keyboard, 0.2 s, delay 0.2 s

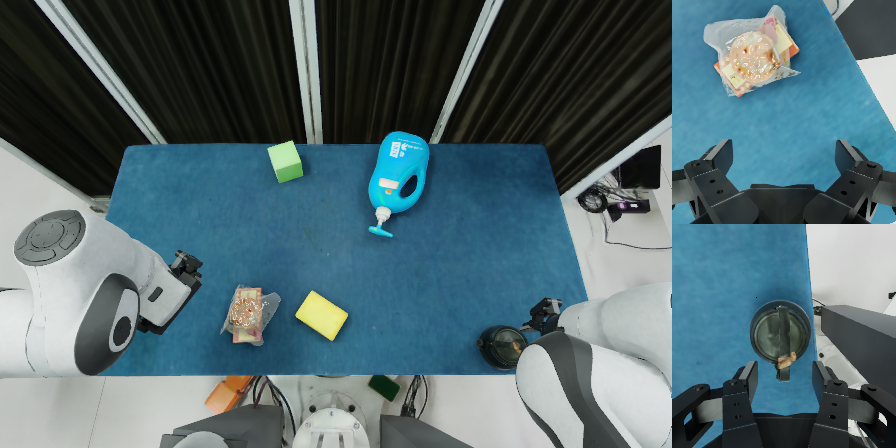R 353 675 52, -2 100 0, -13 0 -99, 46. L -291 676 135, 1 100 0, -55 1 -84, 85. Camera 835, 0 92 39, 100 0 0

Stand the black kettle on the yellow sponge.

L> f1 x1
